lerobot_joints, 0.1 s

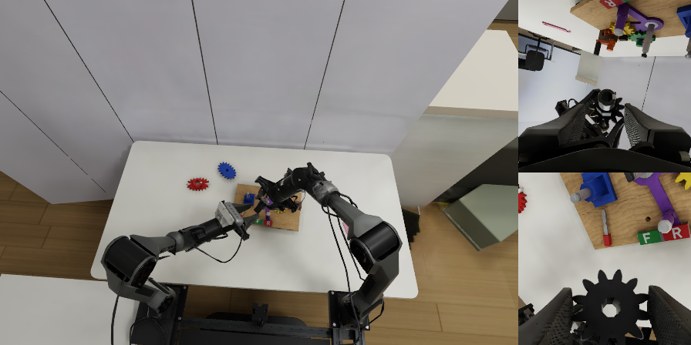R joints 36 103 -78 25 54 47, 306 -15 182, 3 48 -88, -45 -78 -44, 53. L joints -29 91 -22 33 -53 -27, 268 30 178, 52 -82 -25, 79 57 -22, 44. Camera -95 6 1091, 49 0 -87, 3 -100 1
{"right_j1.pos": 36.5, "right_j2.pos": 102.8, "right_j3.pos": -78.0, "right_j4.pos": 25.1, "right_j5.pos": 53.8, "right_j6.pos": 46.8, "right_grip.pos": 53, "left_j1.pos": -28.9, "left_j2.pos": 91.5, "left_j3.pos": -22.4, "left_j4.pos": 32.5, "left_j5.pos": -53.0, "left_j6.pos": -26.5, "left_grip.pos": 44}

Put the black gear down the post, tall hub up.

{"right_j1.pos": 36.5, "right_j2.pos": 102.8, "right_j3.pos": -78.0, "right_j4.pos": 25.1, "right_j5.pos": 53.8, "right_j6.pos": 46.8, "right_grip.pos": 12, "left_j1.pos": -30.6, "left_j2.pos": 94.6, "left_j3.pos": -24.7, "left_j4.pos": 29.7, "left_j5.pos": -53.9, "left_j6.pos": -24.7, "left_grip.pos": 44}
